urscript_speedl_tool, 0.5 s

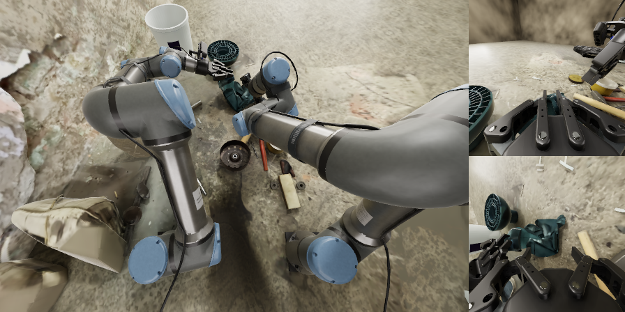R 66 628 591, -20 84 50, 59 51 -63, 88. L -22 613 709, 94 33 4, 8 -9 -99, 22. Camera 769, 0 92 40, 100 0 0

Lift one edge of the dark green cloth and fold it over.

speedl(in_tool([0.000, 0.000, 0.000, 0.00, 0.00, 0.00]), a=5) # right
rq_move(0) # right
speedl(in_tool([-0.023, -0.002, 0.004, 0.03, -0.03, 0.10]), a=5) # left
rq_move(254) # left
